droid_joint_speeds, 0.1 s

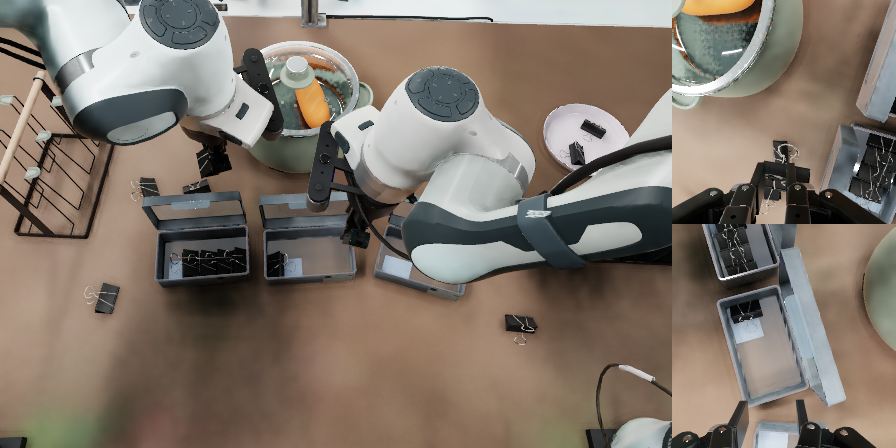R joints 24 13 29 -130 -10 153 -21, 352 -56 155, 11 19 -98, 98 -18 7, 43. L joints -23 10 -21 -122 28 136 9, 464 160 199, 26 9 -96, -91 -30 -28, 21. Camera -8 2 863, 45 -4 -89, -2 -100 4

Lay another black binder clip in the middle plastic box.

[-0.17, -0.25, -0.03, -0.15, 0.41, -0.16, 0.21, 0.52, -0.12, -0.11, -0.12, -0.08, -0.05, -0.08, -0.17, 1.00]
